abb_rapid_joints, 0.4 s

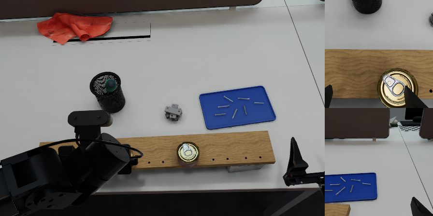R joints 0 4 2 -1 -5 1, 244 -284 156, 99 12 -7, 12 -99 -3, 88. L joints -54 63 47 -49 -37 -48, 228 167 136, 64 5 -77, 4 -100 -3, 70. Camera -3 -10 691, 53 7 -85, 3 -100 -7
T_ROB_R: MoveAbsJ [-0.2,3.5,1.7,-0.8,-5.0,0.7], vmax, fine, tool0;
T_ROB_R: g_MoveTo 87.8;
T_ROB_L: MoveAbsJ [-54.1,62.8,47.4,-48.8,-37.2,-48.3], vmax, fine, tool0;
T_ROB_L: g_MoveTo 69.9;

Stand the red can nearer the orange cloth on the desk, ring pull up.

T_ROB_L: MoveAbsJ [-54.7,69.3,53.7,-54.1,-32.7,-52.5], vmax, fine, tool0;
T_ROB_L: g_MoveTo 68.8;
